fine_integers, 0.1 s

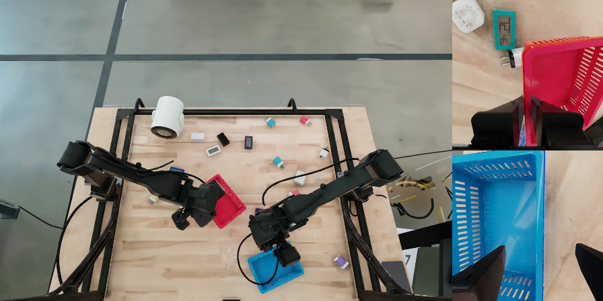R -200 -133 84, -37 11 -92, 87 39 -30, 54. L -84 81 110, -3 -39 -92, 59 -75 29, 6. Camera -292 21 1027, 43 0 -91, 0 -100 0
-20022,-13287,8408,-15472,-22882,1603,5389,-8404,8103,10956,26345,8472,-2180,554

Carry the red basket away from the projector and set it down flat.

-20012,-13282,8406,-15475,-22895,1610,5432,-11165,9854,10551,26516,8071,-2296,0
